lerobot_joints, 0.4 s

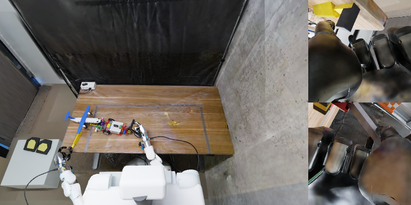R joints -64 -1 -29 -76 -16 34 -23, 472 135 149, 31 94 12, -95 31 6, 11, tips -24 -151 235, -24 -171 237, -7 -144 142, 13 -146 138, 32 -150 128. L joints 90 5 -44 -96 20 -10 1, 321 634 52, 81 -18 -57, 22 98 1, 37, tips -34 146 233, -35 191 233, -12 152 144, 5 158 133, 24 162 123. Camera -106 -29 1373, 55 -2 -83, -2 -100 2
{"right_j1.pos": -63.7, "right_j2.pos": -1.4, "right_j3.pos": -29.4, "right_j4.pos": -75.8, "right_j5.pos": -15.9, "right_j6.pos": 34.1, "right_j7.pos": -23.0, "right_grip.pos": 11, "right_thumb_x.pos": -23.7, "right_thumb_y.pos": -151.1, "right_thumb_z.pos": 234.6, "right_index_x.pos": -24.0, "right_index_y.pos": -170.7, "right_index_z.pos": 236.8, "right_middle_x.pos": -7.5, "right_middle_y.pos": -144.1, "right_middle_z.pos": 141.8, "right_ring_x.pos": 12.5, "right_ring_y.pos": -146.0, "right_ring_z.pos": 137.6, "right_little_x.pos": 32.2, "right_little_y.pos": -149.6, "right_little_z.pos": 128.1, "left_j1.pos": 90.5, "left_j2.pos": 4.7, "left_j3.pos": -44.2, "left_j4.pos": -96.4, "left_j5.pos": 19.9, "left_j6.pos": -10.3, "left_j7.pos": 0.7, "left_grip.pos": 39, "left_thumb_x.pos": -34.5, "left_thumb_y.pos": 145.5, "left_thumb_z.pos": 232.7, "left_index_x.pos": -35.1, "left_index_y.pos": 191.0, "left_index_z.pos": 233.3, "left_middle_x.pos": -12.3, "left_middle_y.pos": 152.4, "left_middle_z.pos": 143.9, "left_ring_x.pos": 5.3, "left_ring_y.pos": 158.4, "left_ring_z.pos": 133.0, "left_little_x.pos": 24.1, "left_little_y.pos": 162.5, "left_little_z.pos": 123.1}

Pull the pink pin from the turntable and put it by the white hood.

{"right_j1.pos": -63.7, "right_j2.pos": -1.4, "right_j3.pos": -29.4, "right_j4.pos": -75.8, "right_j5.pos": -15.9, "right_j6.pos": 34.1, "right_j7.pos": -23.0, "right_grip.pos": 0, "right_thumb_x.pos": -24.1, "right_thumb_y.pos": -150.4, "right_thumb_z.pos": 235.0, "right_index_x.pos": -24.0, "right_index_y.pos": -170.7, "right_index_z.pos": 236.7, "right_middle_x.pos": -7.4, "right_middle_y.pos": -144.1, "right_middle_z.pos": 141.9, "right_ring_x.pos": 12.5, "right_ring_y.pos": -146.0, "right_ring_z.pos": 137.6, "right_little_x.pos": 32.1, "right_little_y.pos": -149.7, "right_little_z.pos": 128.0, "left_j1.pos": 92.9, "left_j2.pos": 8.8, "left_j3.pos": -46.9, "left_j4.pos": -107.5, "left_j5.pos": 16.6, "left_j6.pos": -4.4, "left_j7.pos": -8.3, "left_grip.pos": 41, "left_thumb_x.pos": -34.5, "left_thumb_y.pos": 145.5, "left_thumb_z.pos": 232.7, "left_index_x.pos": -35.1, "left_index_y.pos": 191.0, "left_index_z.pos": 233.3, "left_middle_x.pos": -12.2, "left_middle_y.pos": 152.3, "left_middle_z.pos": 144.0, "left_ring_x.pos": 5.3, "left_ring_y.pos": 158.4, "left_ring_z.pos": 133.0, "left_little_x.pos": 24.1, "left_little_y.pos": 162.5, "left_little_z.pos": 123.1}
